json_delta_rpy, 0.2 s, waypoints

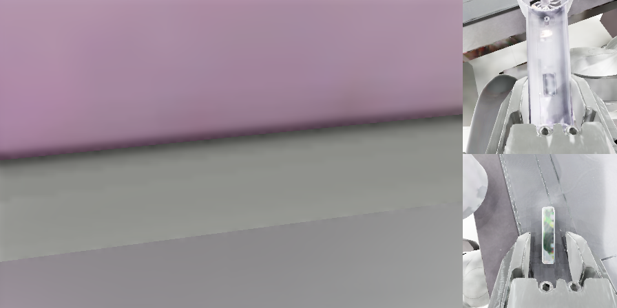R 183 109 25, 23 68 -70, 95 -31 1, 34. L 24 216 26, 78 -30 -54, -37 -93 -1, 38. Camera 636 -47 394, -82 19 -54, 23 97 0

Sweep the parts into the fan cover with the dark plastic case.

{"right": {"position": {"x": -0.5, "y": -2.8, "z": 15.2}, "rotation": {"roll": -0.4, "pitch": 0.0, "yaw": 0.0}, "grip": 0.43}, "left": {"position": {"x": 23.1, "y": 2.5, "z": 0.5}, "rotation": {"roll": 0.3, "pitch": 1.4, "yaw": -0.7}, "grip": 0.00}}
